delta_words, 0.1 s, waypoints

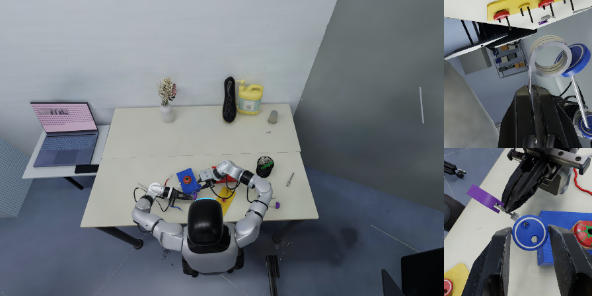R -119 1049 453, -75 60 -28, -42 -11 90, 25. L -171 1114 413, 94 30 -16, 26 -30 92, 2. Camera 1213, -1 84 54, 100 1 0

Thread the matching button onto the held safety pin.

R left 6 down 9 tipleft 1 close 25 L right 0 tipaway 0 close 2
